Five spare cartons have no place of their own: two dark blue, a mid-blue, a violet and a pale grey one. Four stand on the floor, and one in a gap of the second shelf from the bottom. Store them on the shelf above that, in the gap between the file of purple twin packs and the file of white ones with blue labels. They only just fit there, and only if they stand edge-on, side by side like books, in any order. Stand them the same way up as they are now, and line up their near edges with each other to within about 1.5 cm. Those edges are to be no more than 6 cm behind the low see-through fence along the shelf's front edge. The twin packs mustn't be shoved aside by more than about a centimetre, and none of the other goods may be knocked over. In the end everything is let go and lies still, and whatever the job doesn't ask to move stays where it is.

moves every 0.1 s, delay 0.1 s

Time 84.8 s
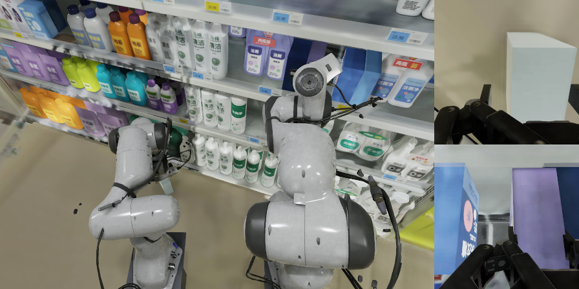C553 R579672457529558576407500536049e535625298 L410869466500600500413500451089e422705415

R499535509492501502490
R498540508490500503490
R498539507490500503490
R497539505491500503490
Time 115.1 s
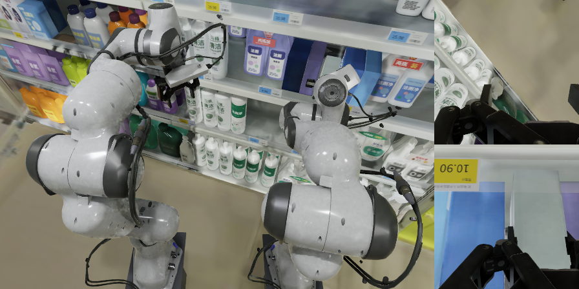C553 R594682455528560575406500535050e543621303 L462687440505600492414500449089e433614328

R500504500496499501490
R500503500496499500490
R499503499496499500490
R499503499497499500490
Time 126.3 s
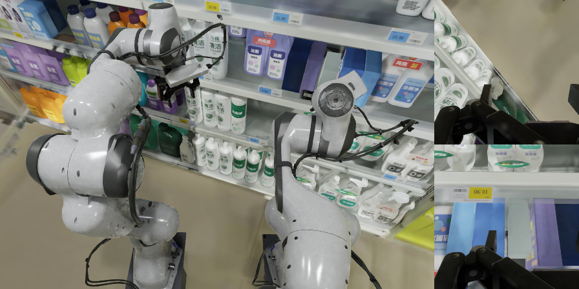C553 R581666422526567570406501535090e536654265 L462687440505600492414500449089e433614328

hold
hold
hold
hold
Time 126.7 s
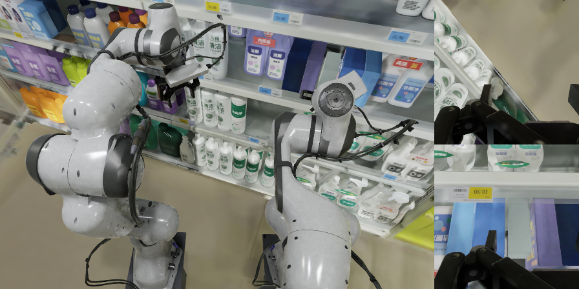C553 R581666422526567570406501535090e536654265 L462687440505600492414500449089e433614328

hold
hold
hold
hold
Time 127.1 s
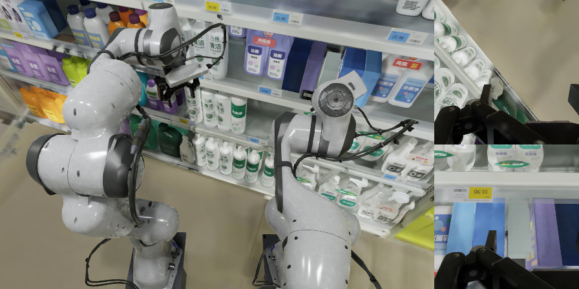C553 R581666422526567570406501535090e536654265 L462687440505600492414500449089e433614328

done
